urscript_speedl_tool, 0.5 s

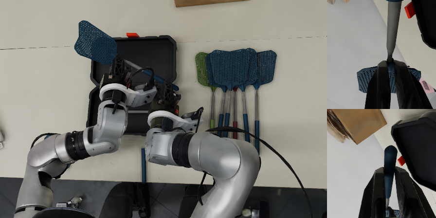R -119 709 225, 2 40 91, -50 80 -34, 12. L -226 669 281, -8 38 92, -50 79 -37, 8. Camera 864, -17 96 23, 98 17 0

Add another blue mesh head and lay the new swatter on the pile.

speedl(in_tool([0.000, 0.000, 0.000, 0.00, 0.00, 0.00]), a=5) # right
rq_move(255) # right
speedl(in_tool([-0.001, -0.001, 0.001, 0.02, 0.00, 0.00]), a=5) # left
rq_move(192) # left
